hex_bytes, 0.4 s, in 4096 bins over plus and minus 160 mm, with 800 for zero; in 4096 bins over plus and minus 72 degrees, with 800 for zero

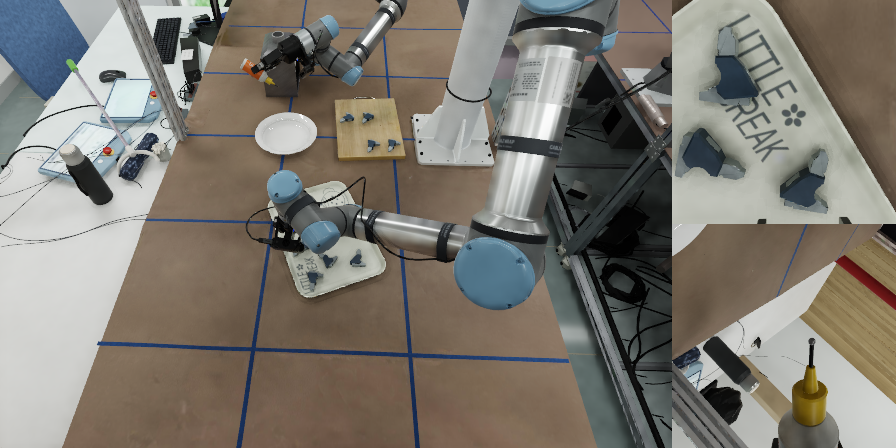R -263 746 1154, -78 16 -60, 32 -72 -61, 37. L -97 953 651, 5 97 24, -98 1 19, 54. Camera 1015, 0 81 59, 100 0 0

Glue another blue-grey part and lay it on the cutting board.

800800800800800800FED8528009297FF8007FC63D
